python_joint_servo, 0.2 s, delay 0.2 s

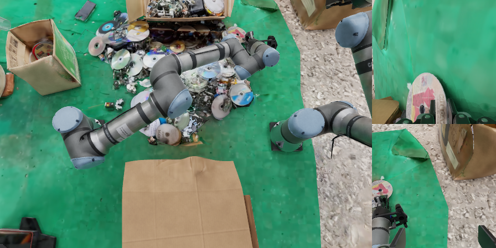R joints -73 -53 -111 -78 81 16, 370 -543 437, 48 -1 -88, -2 -100 0, 88. L joints -150 -167 -29 -55 139 24, 530 -308 25, 75 19 -63, -61 -15 -78, 18. Camera -300 -13 1125, 30 1 -95, 2 -100 -1
right.servo_j([-1.268, -0.927, -1.945, -1.364, 1.417, 0.275])
right.gripper.move(0.088)
left.servo_j([-2.620, -2.921, -0.498, -0.967, 2.421, 0.421])
left.gripper.move(0.018)

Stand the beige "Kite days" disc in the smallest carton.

left.servo_j([-2.618, -2.921, -0.500, -0.962, 2.419, 0.422])
